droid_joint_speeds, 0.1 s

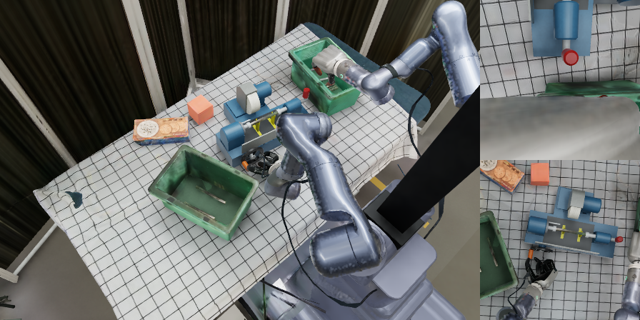R joints 70 -59 27 -118 26 85 -81, 456 -277 222, 8 -2 -100, 98 -17 9, 36, tips -14 92 122, -28 122 144, -27 72 89, -41 85 76, -54 84 63. L joints -119 -101 38 -100 20 54 95, 414 76 63, 74 53 -41, 6 -66 -75, 34, tips 2 97 116, 18 127 137, 22 85 85, 38 88 75, 62 88 84. Camera -26 490 1081, 41 -34 -85, -63 -77 0

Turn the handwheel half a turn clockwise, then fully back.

[0.00, 0.00, 0.00, 0.00, 0.00, 0.00, 0.00, 0.57, 0.000, 0.000, 0.000, 0.000, 0.000, 0.000, 0.000, 0.000, 0.000, 0.000, 0.000, 0.000, 0.000, 0.000, 0.000, -0.27, 0.36, 0.00, -0.85, -0.02, 0.39, 0.10, 0.59, 0.000, 0.000, 0.000, 0.000, 0.000, 0.000, 0.000, 0.000, 0.000, 0.000, 0.000, 0.000, 0.000, 0.000, 0.000]
